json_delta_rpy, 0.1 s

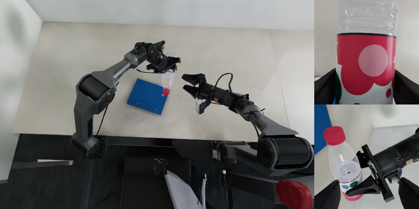R 266 -104 209, 48 83 -29, 22 20 95, 67. L 377 -39 124, 14 -48 -87, 0 -88 48, 60. Camera -41 15 878, 29 0 -96, 3 -100 1

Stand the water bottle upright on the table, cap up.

{"right": {"position": {"x": -0.3, "y": 0.5, "z": -2.3}, "rotation": {"roll": -0.4, "pitch": 0.2, "yaw": 0.5}, "grip": 0.66}, "left": {"position": {"x": 4.2, "y": -2.0, "z": 0.8}, "rotation": {"roll": -0.8, "pitch": 0.0, "yaw": 0.4}, "grip": 0.53}}
